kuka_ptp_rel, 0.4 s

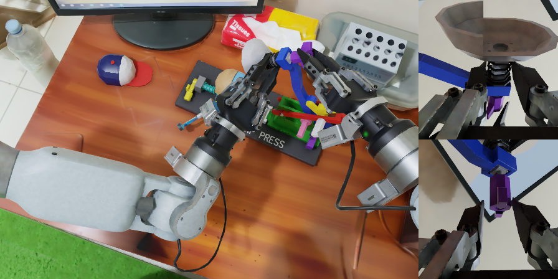R joints 45 34 -97 107 -58 -14 9, 588 -40 299, 64 74 -20, -57 63 52, 27. L joints -3 -55 77 -103 150 -12 71, 586 8 247, 94 -28 19, 7 73 68, 24. Camera 240 4 842, 29 10 -95, 32 -95 0

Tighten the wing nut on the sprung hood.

R: PTP_REL {A1 0.86, A2 -0.97, A3 -0.09, A4 0.28, A5 0.06, A6 0.99, A7 0.30}
R: GRIP(28.4)
L: PTP_REL {A1 0.00, A2 0.00, A3 0.00, A4 0.00, A5 -0.09, A6 0.00, A7 0.04}
L: GRIP(0.0)
